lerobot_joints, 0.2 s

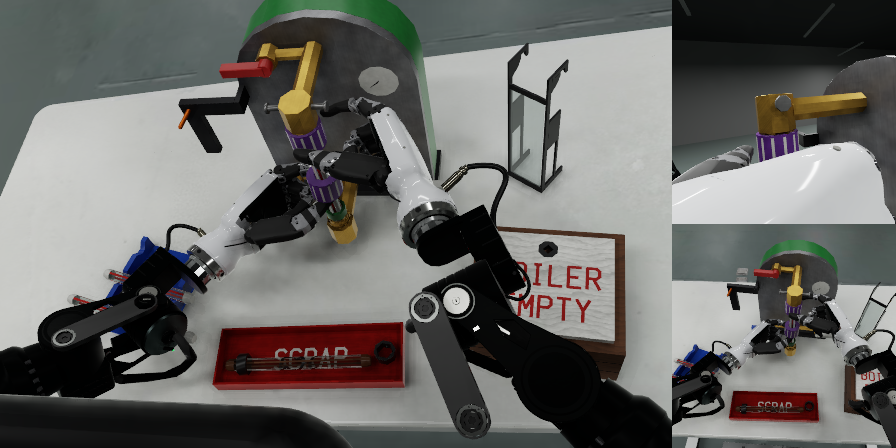R joints 22 -13 47 103 -72 -24 -19, 442 -18 223, 30 91 27, 95 -29 -9, 52, tips -42 116 190, -42 184 204, -49 122 152, -69 128 142, -89 134 133. L joints -30 10 -30 -66 45 6 -24, 439 -12 120, 14 -95 29, 99 14 -2, 14, tips 37 103 197, 40 153 209, 44 111 154, 66 116 149, 87 119 142. Camera 6 -209 714, 53 25 -81, 13 -97 -22
{"right_j1.pos": 22.0, "right_j2.pos": -12.8, "right_j3.pos": 47.1, "right_j4.pos": 103.3, "right_j5.pos": -72.1, "right_j6.pos": -23.6, "right_j7.pos": -19.3, "right_grip.pos": 55, "right_thumb_x.pos": -42.4, "right_thumb_y.pos": 115.9, "right_thumb_z.pos": 190.3, "right_index_x.pos": -42.2, "right_index_y.pos": 183.9, "right_index_z.pos": 204.3, "right_middle_x.pos": -49.3, "right_middle_y.pos": 121.9, "right_middle_z.pos": 151.5, "right_ring_x.pos": -68.9, "right_ring_y.pos": 127.9, "right_ring_z.pos": 141.6, "right_little_x.pos": -88.6, "right_little_y.pos": 134.4, "right_little_z.pos": 132.5, "left_j1.pos": -30.3, "left_j2.pos": 10.3, "left_j3.pos": -29.6, "left_j4.pos": -66.2, "left_j5.pos": 45.0, "left_j6.pos": 5.8, "left_j7.pos": -23.9, "left_grip.pos": 13, "left_thumb_x.pos": 37.4, "left_thumb_y.pos": 103.3, "left_thumb_z.pos": 196.9, "left_index_x.pos": 40.3, "left_index_y.pos": 153.2, "left_index_z.pos": 209.1, "left_middle_x.pos": 43.6, "left_middle_y.pos": 111.2, "left_middle_z.pos": 154.5, "left_ring_x.pos": 65.5, "left_ring_y.pos": 115.5, "left_ring_z.pos": 148.5, "left_little_x.pos": 86.9, "left_little_y.pos": 118.6, "left_little_z.pos": 142.1}

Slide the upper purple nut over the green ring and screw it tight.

{"right_j1.pos": 20.9, "right_j2.pos": -7.1, "right_j3.pos": 42.9, "right_j4.pos": 106.0, "right_j5.pos": -82.8, "right_j6.pos": -35.9, "right_j7.pos": -28.6, "right_grip.pos": 61, "right_thumb_x.pos": -42.4, "right_thumb_y.pos": 116.6, "right_thumb_z.pos": 190.2, "right_index_x.pos": -42.5, "right_index_y.pos": 183.0, "right_index_z.pos": 204.4, "right_middle_x.pos": -49.2, "right_middle_y.pos": 121.9, "right_middle_z.pos": 151.4, "right_ring_x.pos": -68.9, "right_ring_y.pos": 127.9, "right_ring_z.pos": 141.6, "right_little_x.pos": -88.6, "right_little_y.pos": 134.4, "right_little_z.pos": 132.5, "left_j1.pos": -30.3, "left_j2.pos": 10.3, "left_j3.pos": -29.6, "left_j4.pos": -66.2, "left_j5.pos": 45.0, "left_j6.pos": 5.8, "left_j7.pos": -23.9, "left_grip.pos": 0, "left_thumb_x.pos": 37.4, "left_thumb_y.pos": 102.6, "left_thumb_z.pos": 197.0, "left_index_x.pos": 40.3, "left_index_y.pos": 152.7, "left_index_z.pos": 208.9, "left_middle_x.pos": 43.6, "left_middle_y.pos": 111.2, "left_middle_z.pos": 154.5, "left_ring_x.pos": 65.5, "left_ring_y.pos": 115.5, "left_ring_z.pos": 148.5, "left_little_x.pos": 86.9, "left_little_y.pos": 118.6, "left_little_z.pos": 142.1}
